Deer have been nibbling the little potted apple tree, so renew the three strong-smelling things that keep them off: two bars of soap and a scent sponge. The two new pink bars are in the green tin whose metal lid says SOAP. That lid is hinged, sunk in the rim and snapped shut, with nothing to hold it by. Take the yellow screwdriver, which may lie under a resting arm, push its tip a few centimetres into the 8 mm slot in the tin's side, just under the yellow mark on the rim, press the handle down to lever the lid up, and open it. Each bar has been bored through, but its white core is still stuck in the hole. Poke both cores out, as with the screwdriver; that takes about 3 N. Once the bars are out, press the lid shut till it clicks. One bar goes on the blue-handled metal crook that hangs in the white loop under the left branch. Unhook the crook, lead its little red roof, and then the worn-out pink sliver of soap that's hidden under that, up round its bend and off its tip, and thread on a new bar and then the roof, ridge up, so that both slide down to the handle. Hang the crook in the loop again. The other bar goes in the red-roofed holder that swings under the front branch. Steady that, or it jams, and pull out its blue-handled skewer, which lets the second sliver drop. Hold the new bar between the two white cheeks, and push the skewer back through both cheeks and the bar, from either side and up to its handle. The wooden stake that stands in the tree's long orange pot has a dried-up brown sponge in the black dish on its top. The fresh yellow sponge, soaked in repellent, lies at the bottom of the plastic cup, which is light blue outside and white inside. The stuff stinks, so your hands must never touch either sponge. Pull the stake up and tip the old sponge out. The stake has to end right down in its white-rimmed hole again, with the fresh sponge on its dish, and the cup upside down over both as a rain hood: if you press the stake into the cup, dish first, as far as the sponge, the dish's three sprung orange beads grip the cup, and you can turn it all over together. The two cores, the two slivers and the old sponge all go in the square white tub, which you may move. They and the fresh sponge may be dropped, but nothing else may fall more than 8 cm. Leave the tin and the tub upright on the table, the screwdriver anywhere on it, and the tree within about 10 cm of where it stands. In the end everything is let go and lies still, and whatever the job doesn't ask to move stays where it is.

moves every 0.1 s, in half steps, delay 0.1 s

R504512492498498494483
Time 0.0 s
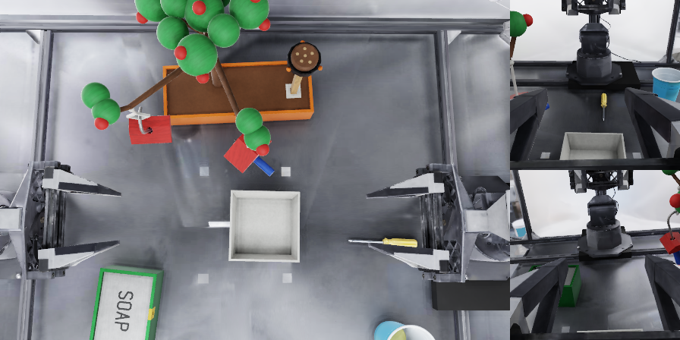C581 R539637255400492501501505600058 L459639255600499503503496400057

R505522486495494490483
R510546467491488478491
R514562457486484471500
R521584443484478459500
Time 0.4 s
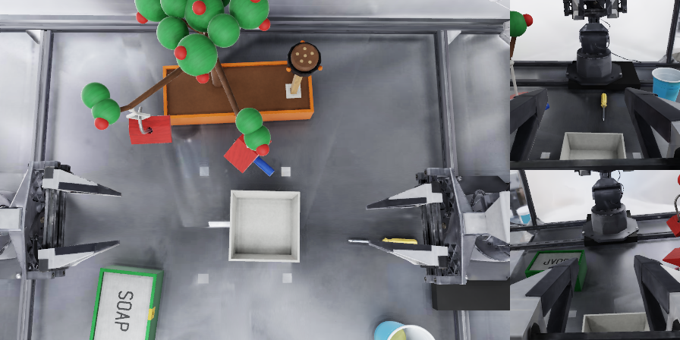C581 R540642253400501498498508600041 L459639255600499503503496400057

R525596437483478451500
R531606440487480445500
R537612444491484442500
R546616458497488444500
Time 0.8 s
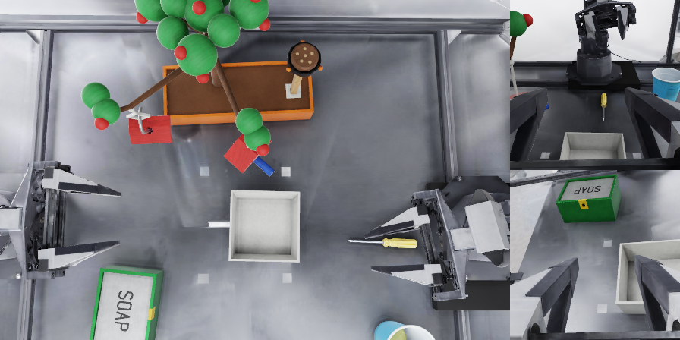C581 R545659243406529485491521597041 L459639255600499503503496400057

R550618465503490444500
R557616481509492447500
R562616491511494447500
R572608504513500447500
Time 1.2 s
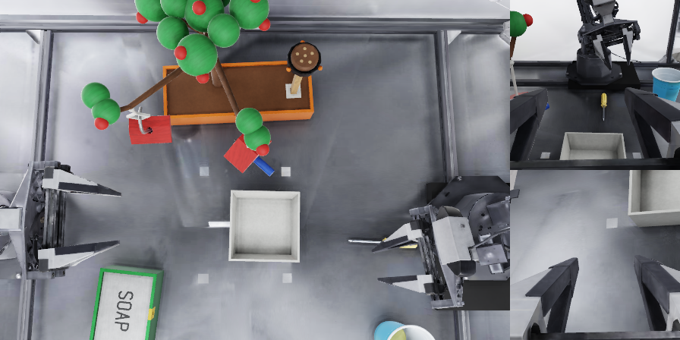C581 R554679238421559480493524597041 L459639255600499503503496400057

R583602512515504445500
R593588521519504447500
R600578531521506449500
R592562533524504457500
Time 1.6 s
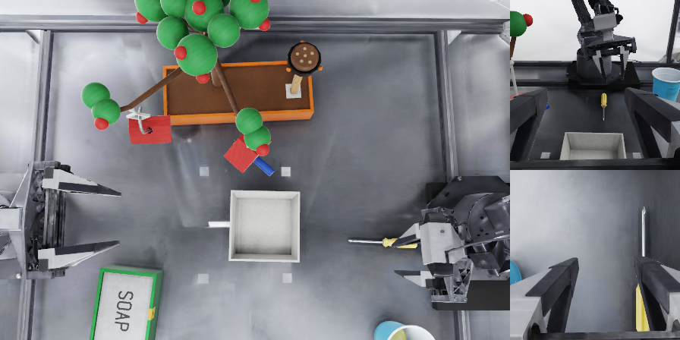C581 R569696240444582488503516599041 L459639255600499503503496400057

R580548532526500465500
R557532525523496475500
R541524520517496481500
R521512513509498490500
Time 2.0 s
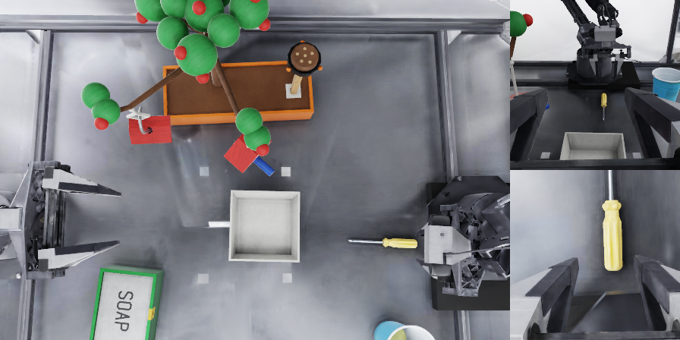C581 R581704245462592499506503600041 L459639255600499503503496400057

R510508507506500494500
R506504504
R504504502
R502504502
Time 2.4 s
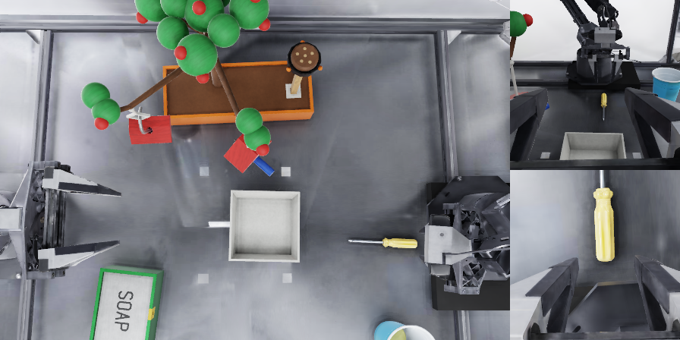C581 R583704246465593502506501600041 L459639255600499503503496400057

R502504502
hold
R502502502
R502502502
R502502502
R502502502
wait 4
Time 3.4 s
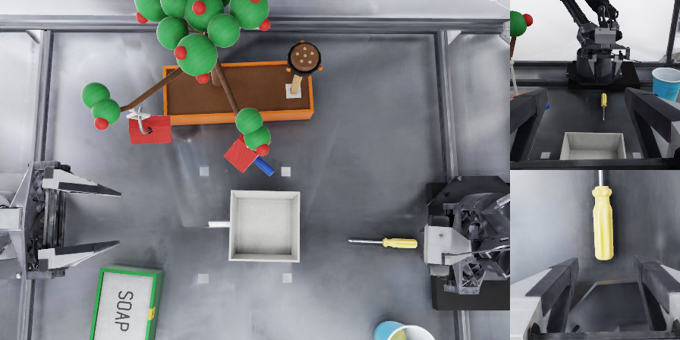C581 R583705246465594502506500600041 L459639255600499503503496400057

hold
R494520500
R486540501
R482550501
R484546503
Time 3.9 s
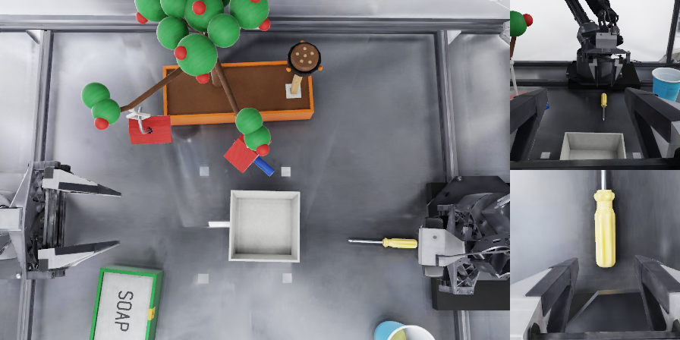C581 R582709245465594502505499600041 L459639255600499503503496400057

R486538501
R492524502
R494520502
R494518502
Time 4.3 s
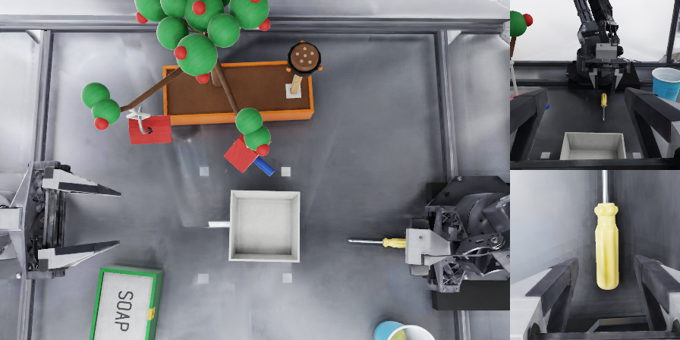C581 R579715245465594502505499600041 L459639255600499503503496400057

R496520504
R496518504
R496518504
R496518504
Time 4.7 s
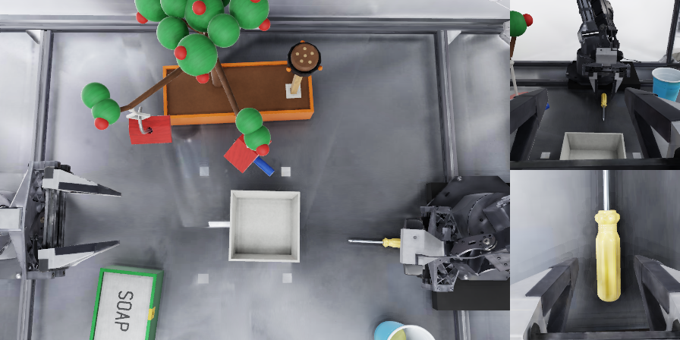C581 R578717245465594503505499600041 L459639255600499503503496400057

R498514504
R500508506
R502504506
R502502504
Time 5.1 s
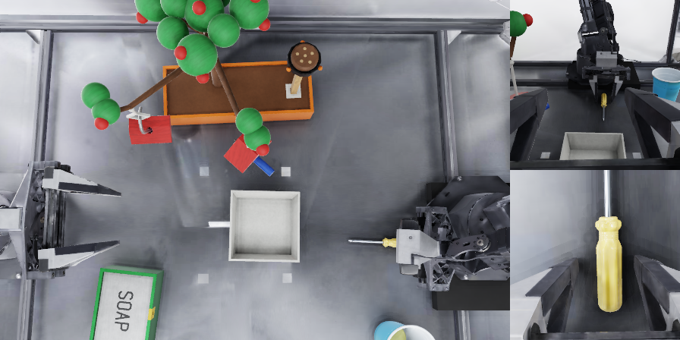C581 R577719245465594503505499600041 L459639255600499503503496400057

R504502504
R504502504
R504502504
R504502504
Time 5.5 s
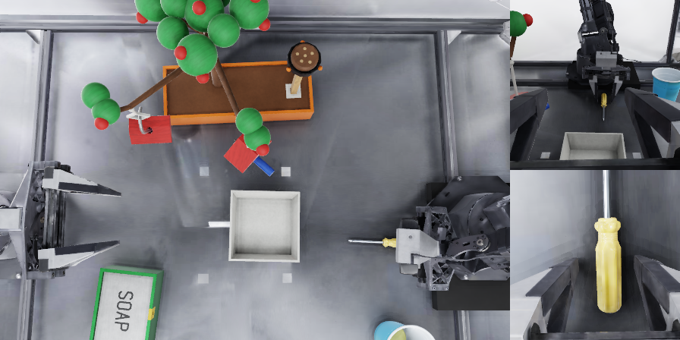C581 R577719245465594503505499600041 L459639255600499503503496400057

R504502504
R504502504
R504502504
R504502504
R504502504
R504502504
R504502504500502500466
R504502504500502500466
R500500500500500500480
R500500500500500500491
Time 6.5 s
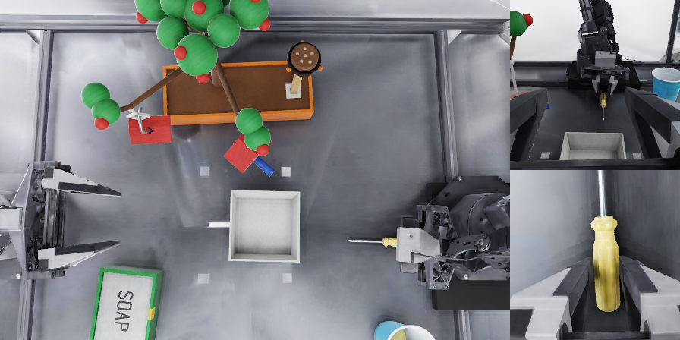C581 R577719246465594504506498600018 L459639255600499503503496400057

R500498500500500500490
R500500500500500500490
R498490500
R498470502
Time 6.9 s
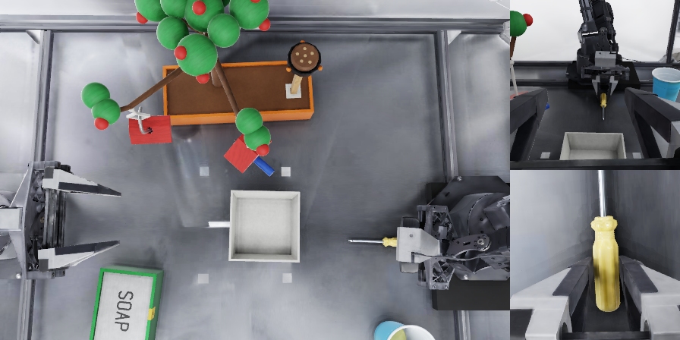C581 R578719246465594504506498600018 L459639255600499503503496400057

R500462500
R494470496
R492484492
R488488493
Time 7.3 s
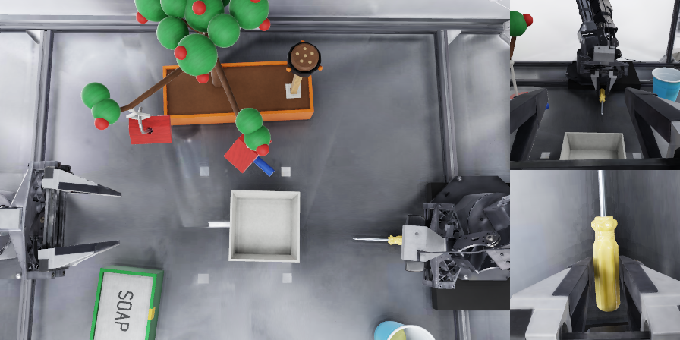C581 R579716247466594504507498600018 L459639255600499503503496400057

R488490493
R490490493
R490490493
R488490493
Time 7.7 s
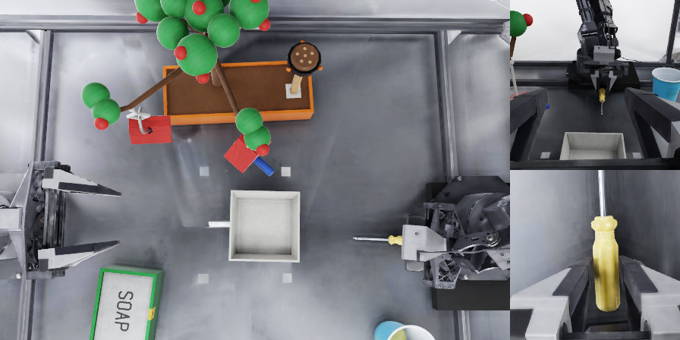C581 R579716247467594505507498600018 L459639255600499503503496400057

R488492493
R488492493
R488490493
R488490493
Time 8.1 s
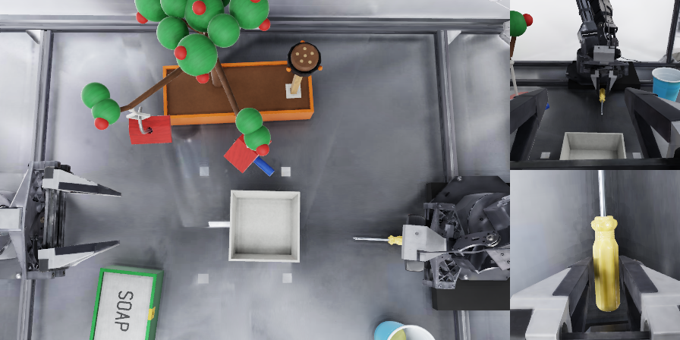C581 R579716247467594504507498600018 L459639255600499503503496400057

R488490493
R488492493
R488492493
R486466493 L500508498506502500460
R484440491 L498516496512504499460
R475428489500498504490 L496530492526506497460
R471430485502500500490 L495542488536508496476
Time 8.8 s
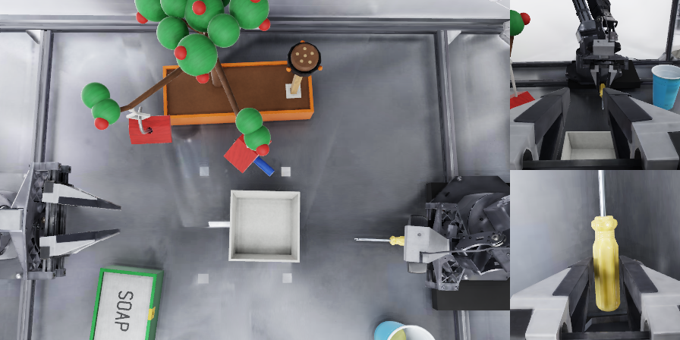C581 R578711247467594505506497600018 L458641254600498502502501400016

R455438478504500496490 L493558482544514498491
R443444473506500492490 L491570478548520502500
R432456471508500492490 L491578478544524506500
R428460472506500494490 L489580475541528510500
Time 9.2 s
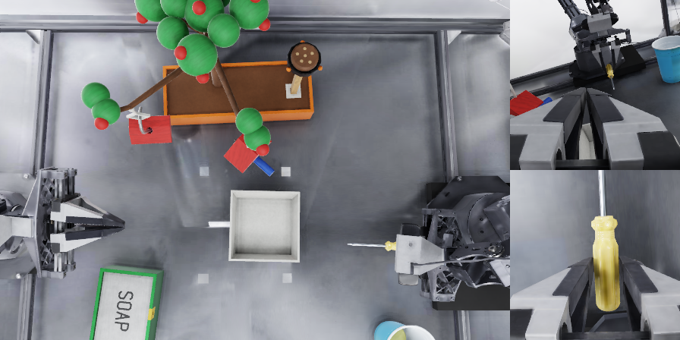C581 R573703245470595508507494600018 L457649252600497495496524403000

R426466472 L489582473529534517500
R425468474502502504490 L487582473519538523500
R422468472500502506490 L487580475508544530500
R420468472500502508490 L485576475498546532500
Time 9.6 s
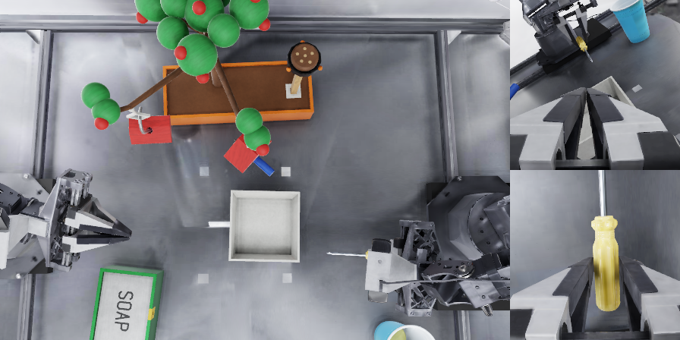C581 R562698240475596512507490599018 L455666248596512474471542414000

R427470476498502508490 L489560477490548531500
R435472477499502510490 L491552478484548531500
R449474483499500510490 L493544484479548529500
R459476486496500508490 L493538486477548527500
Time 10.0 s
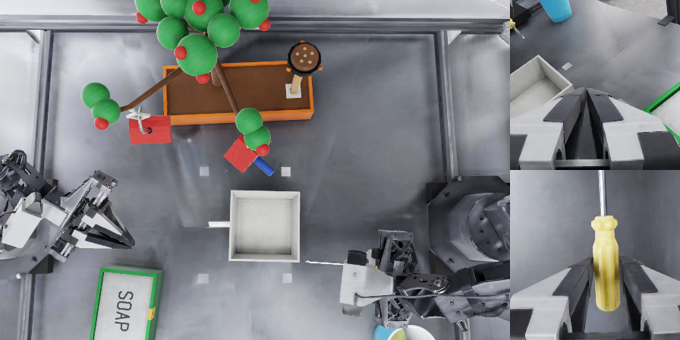C581 R552696236474596513508489599018 L453678244580527447440527424000

R471480489496500506490 L493534488479548523500
R478482493496500506490 L493532488479550521500
R484482495498500506490 L494526490483546517500
R486482495498500506490 L494522490487544515500
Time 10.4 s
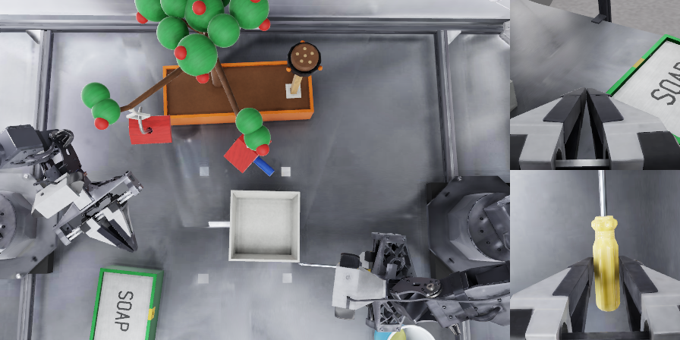C581 R549695235473595513508489599018 L452685242559529425420508440000

R486482495498500506490 L494514490492534508500
R486484495498500506490 L495508490494526504500
R486484495496500506490 L498500494498514502500
R486484495496500506490 L500496494500506500500
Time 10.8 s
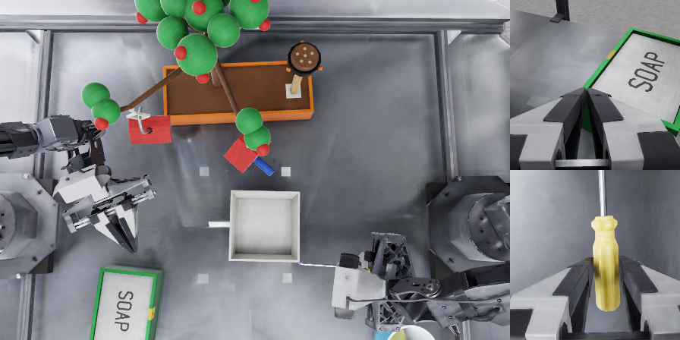C581 R549695236473595513508489599018 L451689241539527412409498459000

R486484495496498506490 L502494496
R488484495498500506490 L502494496
R488484495498500506490 L502494496
R488484495498498506490 L502494496
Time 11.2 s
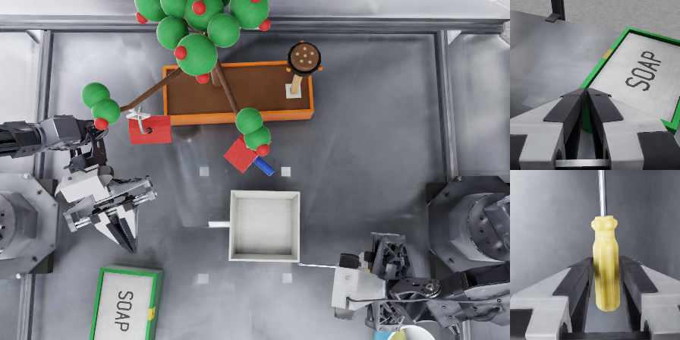C581 R549695235473595513508489599018 L451689241538527412408497460000

R488484495498498506490 L502494498
R488484495498500506490 L502494498
R488484495496500506490 L502494498
R488484495 L502494498
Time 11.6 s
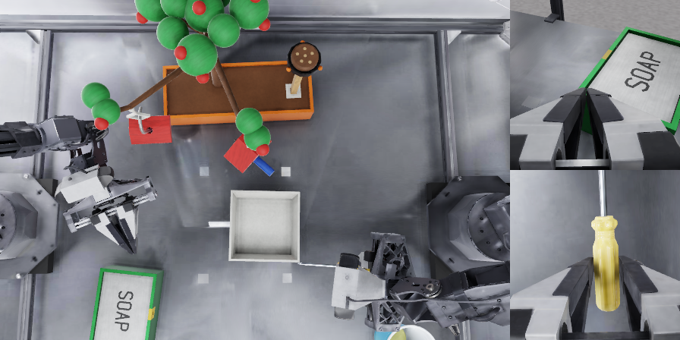C581 R549695236473595513508489599018 L451689241538527411408497460000

R488484495 L502494500
R488484495 L502494500
R488484495 L502496500
R490484495 L502496500
R490484495 L502496500
R492488496 L502496500
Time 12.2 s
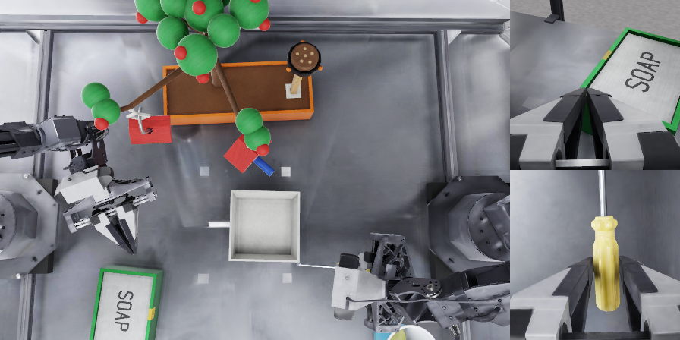C581 R548695235472595512509490599018 L451689240537527411408498460000

R494490496 L502496500
R494490498 L502496500
R494490498
R494490498
R494490498
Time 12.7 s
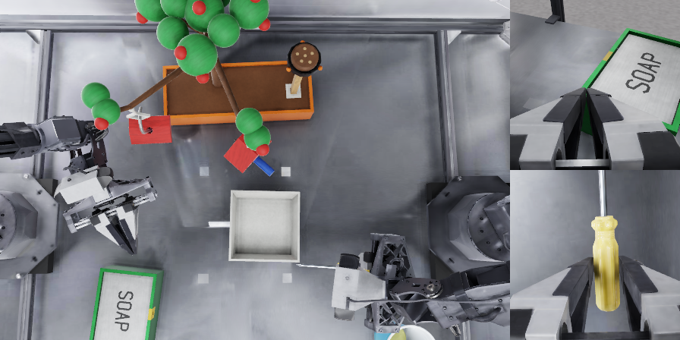C581 R548694235472595512509490599018 L451688240538527412408498460000

R494490498
R494490498
R494490498
R496492498
R496496500
R498496500
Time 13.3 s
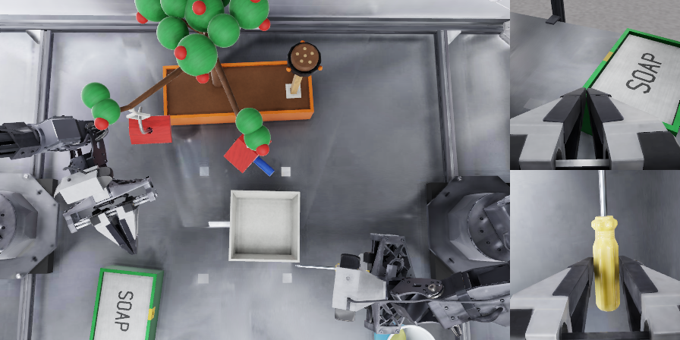C581 R548694235470595512509491599018 L451688240538527412408498460000

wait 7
R488498495
R474494491500500502490
R451490482500500504490
R431486477500502506490
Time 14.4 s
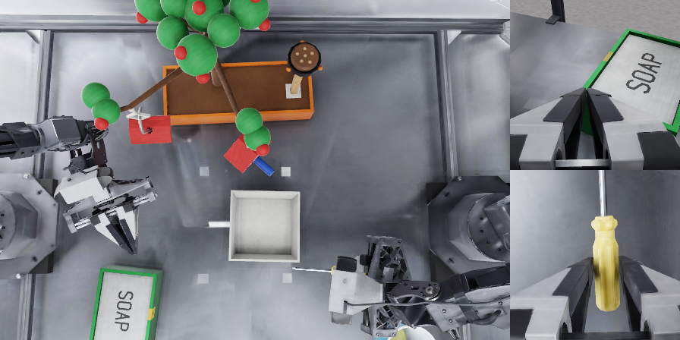C581 R544692233469594511509491599018 L451688240538527412408498460000

R406480469501502510490
R392476463499502514490
R384474460499504516490
R380472458497504516490
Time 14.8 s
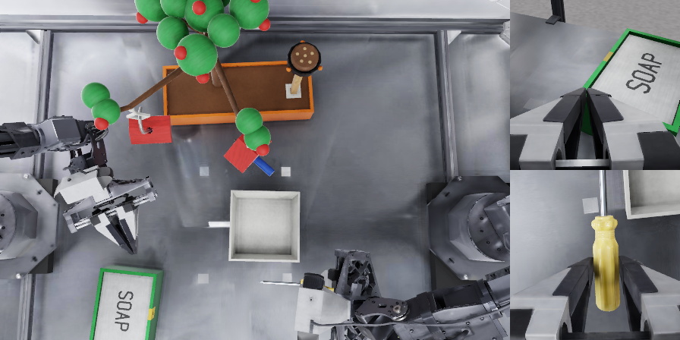C581 R531688229464593511509492599018 L451688240538527412408498460000

R380470458497502518490
R380470458495504520490
R380468458495504520490
R380468458495504520490
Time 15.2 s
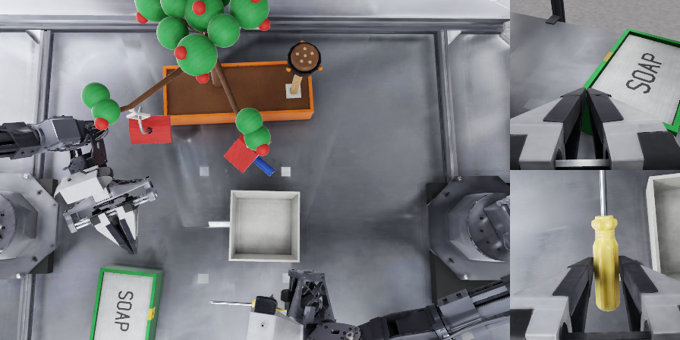C581 R507683220453588510511495599018 L451688240538527412408498460000

R392470461495502520490
R404472467495502518490
R429476478495502514490
R447480485497502512490
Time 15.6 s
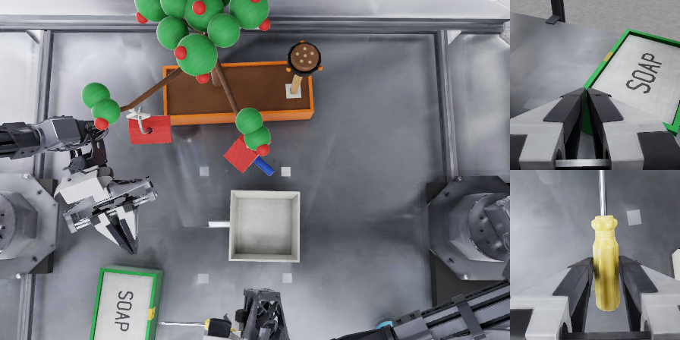C581 R489679213445583508512498599018 L451688240538527412408498460000

R470486494498502508490
R486488497498502506490
R494492498
R496490498
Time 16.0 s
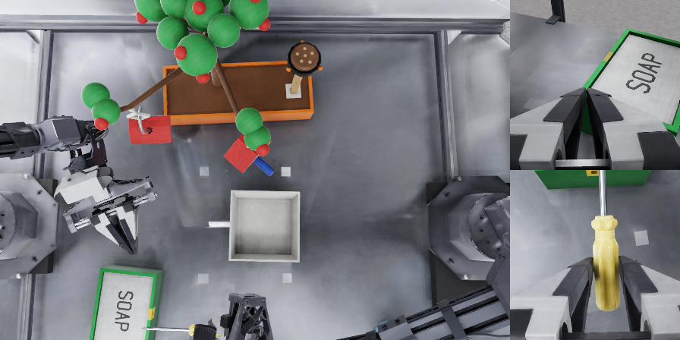C581 R485678212442581508513499599018 L451688240538527412408498460000

R498492498
R498492498
R498492498
R498492498
R498492498
R498492498
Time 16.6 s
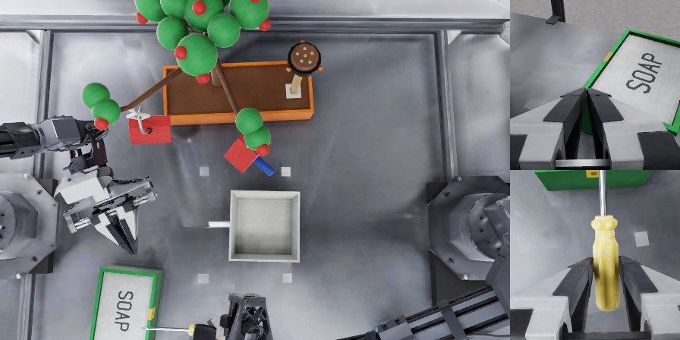C581 R484677212442581508513499599018 L451688240538527412408498460000

R498492498
R500494498
R500494498
R500494498
R500494498
R500494498
R500494498
R500494498
R500494498
R498494500
R500496500
R502526498498500492490
R506556494497500484490
R506562496497500482490
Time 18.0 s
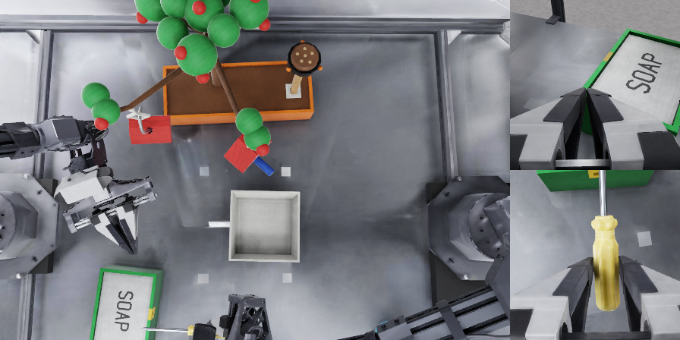C581 R484679211443582507514501599018 L451688240538527412408498460000

R508572498499498480490
R506578498499500478490
R506568498499500480490
R506562498499500482490
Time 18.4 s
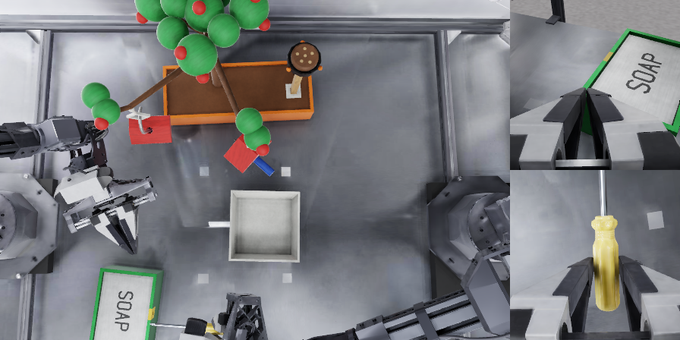C581 R485690210452588506513501599018 L451688240538527412408498460000

R506558498499498484490
R504556502499500484490
R504546502499500486490
R504532502499500490490
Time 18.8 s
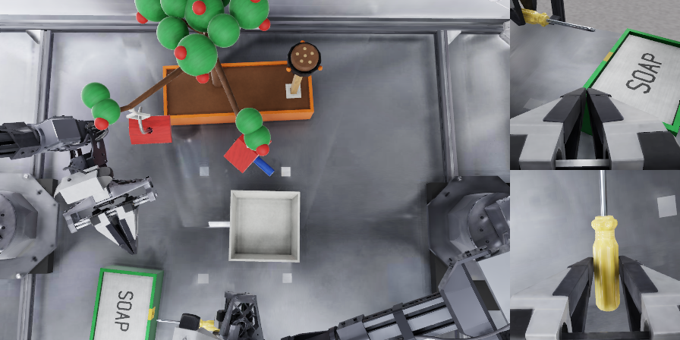C581 R486698209459591505513500599018 L451688240538527412408498460000

R498524502500498494490
R494522502
R492522502
R492520502
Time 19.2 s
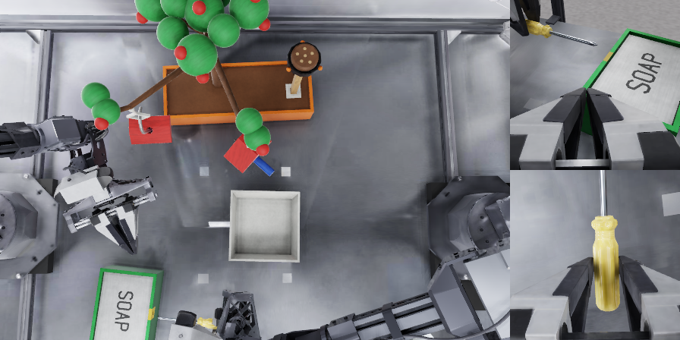C581 R485703209463593505513500599018 L451688240538527412408498460000

R492520502500500496490
R492520504
R494518504
R498514504
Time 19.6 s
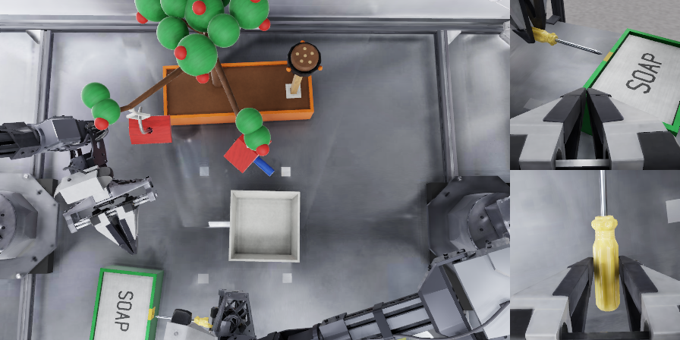C581 R484706209463593505514501599018 L451688240538527412408498460000

R500508502
R500506502
R502506502
R502506502
R502506502
R502506502
R502506502
R502504502
R502504502
R502504502
R502504502
